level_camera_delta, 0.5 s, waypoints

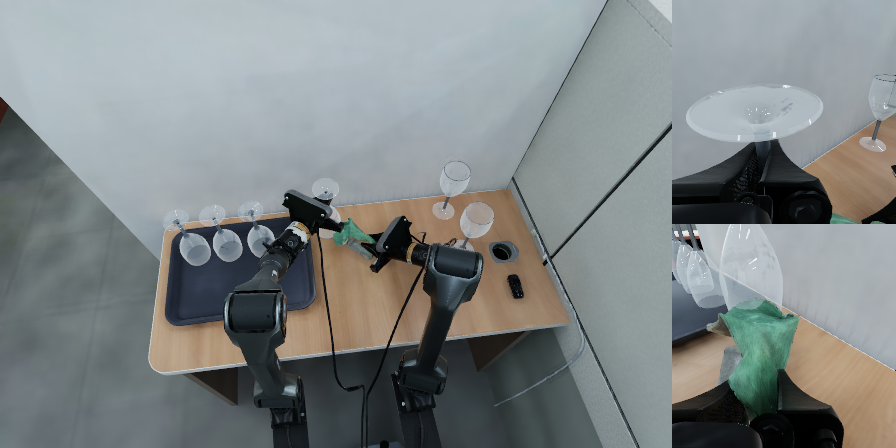R 65 984 567, -76 41 50, 55 1 84, 25. L -43 845 621, 48 18 86, 87 2 -49, 7. Camera 1047, -2 84 54, 100 3 0

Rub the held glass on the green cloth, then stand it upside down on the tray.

R515500490500500500475 L507502492498544499493
